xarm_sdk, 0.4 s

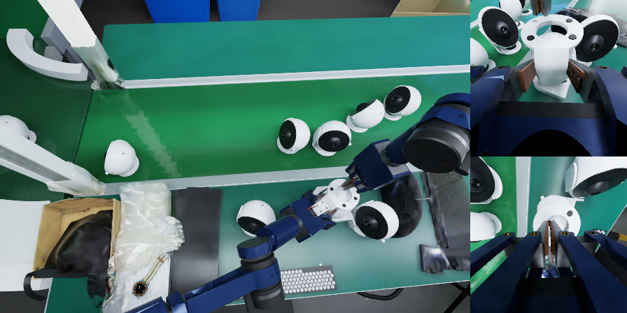R 540 -317 171, -2 3 -100, -97 -26 1, 2. L 500 -268 119, 35 -70 -63, -89 -46 1, 44. Camera 367 1 780, 40 -2 -92, -3 -100 1
right.set_servo_cartesian([539.5, -316.6, 171.3, 179.2, 1.9, -74.9])
right.set_gripper_position(28)
left.set_servo_cartesian([500.3, -267.8, 119.2, 178.7, -51.3, -61.5])
left.set_gripper_position(494)

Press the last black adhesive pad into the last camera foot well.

right.set_servo_cartesian([544.7, -315.6, 170.4, 179.0, 2.0, -74.8])
right.set_gripper_position(0)
left.set_servo_cartesian([500.3, -267.7, 119.1, 178.7, -51.3, -61.6])
left.set_gripper_position(433)
